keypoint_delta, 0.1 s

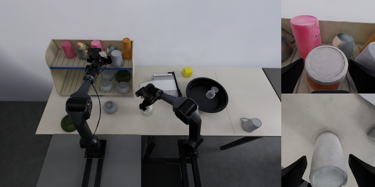R 73 923 457, 0 100 0, 73 0 68, 85. L -251 725 734, 2 43 90, 100 -1 -2, 89. Camera 1017, 2 86 52, 100 -2 0

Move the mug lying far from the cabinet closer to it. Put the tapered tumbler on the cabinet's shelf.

R509484491497500497503500504 L499494480496504499505504498
